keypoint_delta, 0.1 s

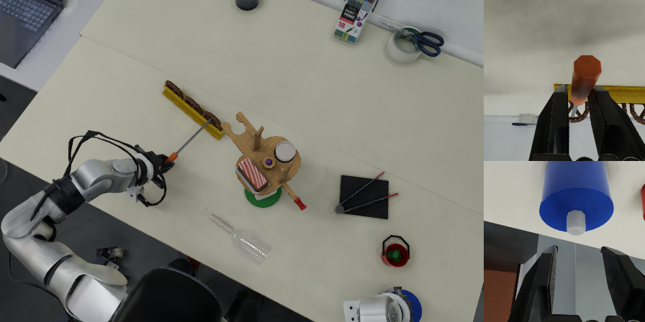R 321 829 -28, 58 82 3, -5 0 100, 35. L -176 885 301, 44 78 45, -74 4 67, 14. Camera 940, 0 95 32, 100 0 0

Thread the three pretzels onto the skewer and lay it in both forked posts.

R500500500500500496500500504 L517501518509501490489502508
